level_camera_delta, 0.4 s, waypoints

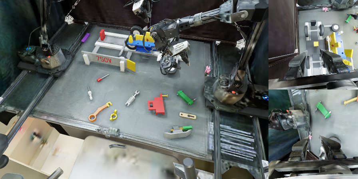R 228 576 559, 64 74 -19, -72 67 18, 38. L 74 519 867, 57 81 -12, -24 2 -97, 46. Camera 708, -1 81 59, 100 1 0

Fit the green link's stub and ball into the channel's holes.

R497494467444471528501 L501509486497503503499
